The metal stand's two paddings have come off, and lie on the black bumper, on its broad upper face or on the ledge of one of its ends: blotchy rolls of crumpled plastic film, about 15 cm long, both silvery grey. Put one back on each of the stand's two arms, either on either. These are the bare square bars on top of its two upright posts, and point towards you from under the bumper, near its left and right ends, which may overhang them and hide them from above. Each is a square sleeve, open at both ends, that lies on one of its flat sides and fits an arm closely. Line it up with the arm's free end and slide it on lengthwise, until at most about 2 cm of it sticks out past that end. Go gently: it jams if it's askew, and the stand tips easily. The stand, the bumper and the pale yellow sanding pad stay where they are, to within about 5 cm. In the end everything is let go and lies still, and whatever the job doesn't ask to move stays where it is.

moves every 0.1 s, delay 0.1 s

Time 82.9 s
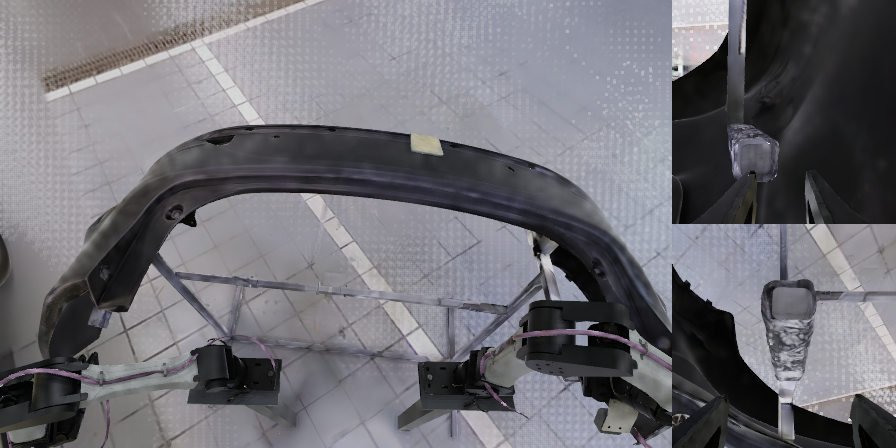C558 R632721293504589545401499510062 L335756311483530594402507480025

hold
hold
hold
hold
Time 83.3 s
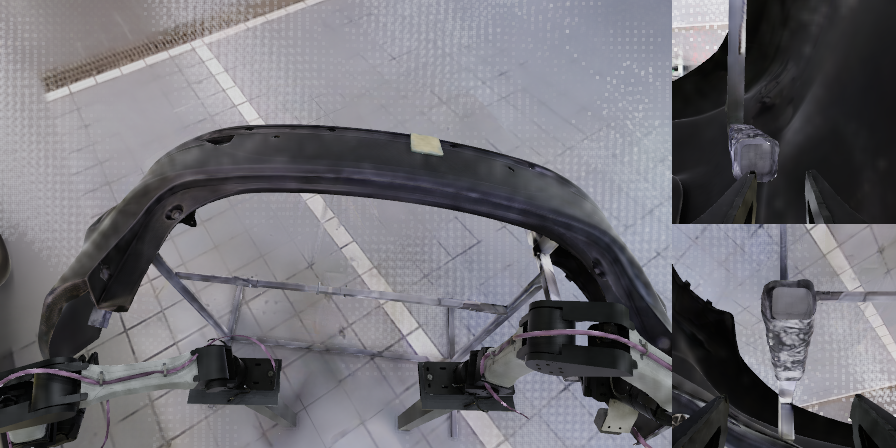C558 R632721293504589545401499510062 L335756311483530594402507480025

hold
hold
hold
hold
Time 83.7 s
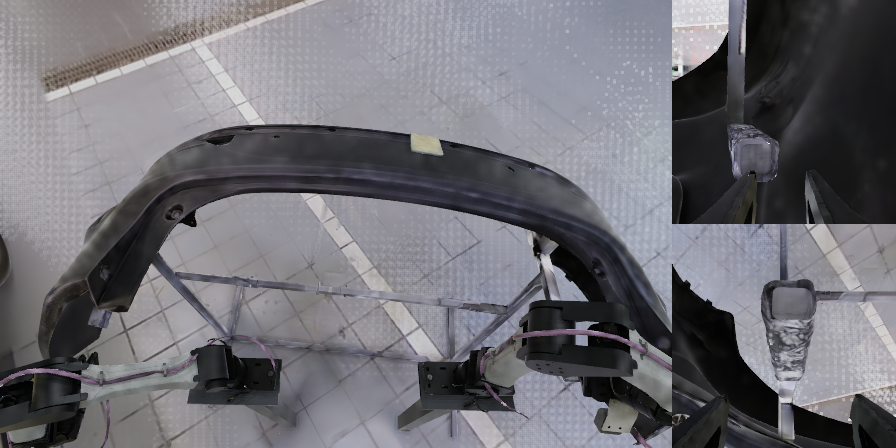C558 R632721293504589545401499510062 L335756311483530594402507480025

done
